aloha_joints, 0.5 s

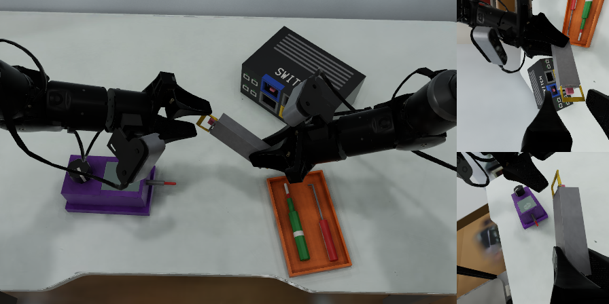R joints 12 128 -50 -82 -54 43, 309 -57 139, 11 84 -53, 87 -34 -36, 24. L joints -14 120 -49 75 -53 65, 333 41 196, 22 -85 -49, -16 46 -87, 45. Camera 1 0 707, 48 -1 -88, 0 -100 1
[-0.248, 2.096, -0.848, 1.312, -0.923, 1.126, 0.45, 0.216, 2.238, -0.870, -1.430, -0.946, 0.747, 0.24]

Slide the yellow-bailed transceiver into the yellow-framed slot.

[-0.265, 2.155, -0.862, 1.271, -0.932, 1.163, 0.50, 0.216, 2.238, -0.871, -1.430, -0.946, 0.747, 0.00]
